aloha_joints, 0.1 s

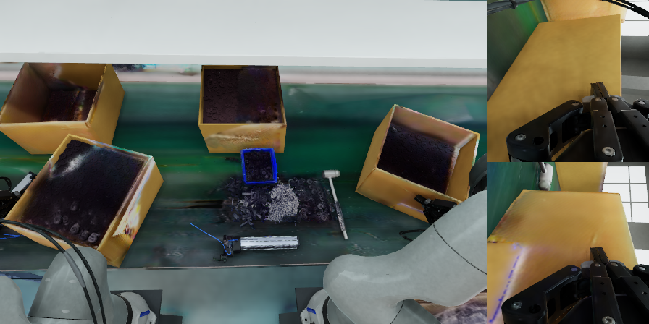R joints -44 38 -34 -124 73 71 -74, 322 -613 127, 75 64 -13, 10 8 99, 0. L joints 86 27 -13 -127 -58 97 -115, 340 617 144, 72 -64 -25, 18 -17 97, 0. Camera -8 -11 942, 50 -4 -87, -2 -100 3
[1.493, 0.467, -0.235, -2.210, -1.020, 1.685, -2.015, 0.00, -0.775, 0.670, -0.587, -2.159, 1.278, 1.238, -1.294, 0.00]

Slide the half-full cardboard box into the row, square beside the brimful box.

[1.488, 0.438, -0.245, -2.265, -1.014, 1.683, -2.003, 0.00, -0.771, 0.669, -0.581, -2.147, 1.294, 1.240, -1.274, 0.00]
